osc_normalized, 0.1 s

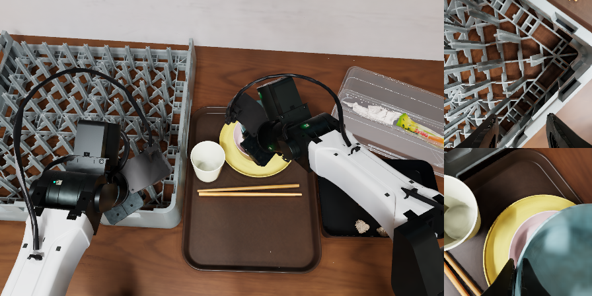R 409 16 132, 41 40 -82, 80 -58 12, 5. L 265 238 176, 41 -1 -91, -74 -59 -32, 34. Camera 15 54 846, 46 2 -89, 7 -100 1

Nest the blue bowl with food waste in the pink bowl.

[-0.001, 0.010, -0.060, -0.015, 0.005, 0.009, 1.00, 0.000, 0.000, 0.000, 0.000, 0.000, 0.000, 0.25]
